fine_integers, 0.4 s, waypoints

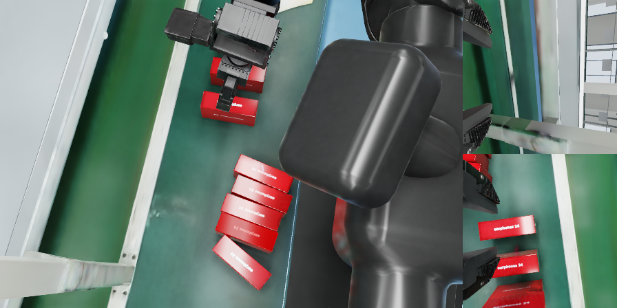R 257 -196 135, 11 -2 -99, -13 -99 0, 53. L 374 339 279, 93 -24 -27, -25 -97 2, 82. Camera 183 174 994, 5 -26 -96, -98 -19 0
25658,-19561,13506,31198,-2063,1794,5293,37356,33920,27899,23624,-2777,17879,8240

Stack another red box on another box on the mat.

22634,-6523,10150,31042,-3302,1703,5528,37356,33920,27899,23624,-2777,17879,8240
